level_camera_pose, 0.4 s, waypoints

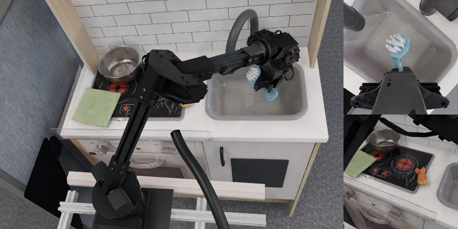R 112 652 487, -10 98 17, 86 0 51, 7. Camera 764, -15 82 55, 98 18 0
R528663372490598517586500551007

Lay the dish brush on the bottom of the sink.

R528675373492598518586497551000
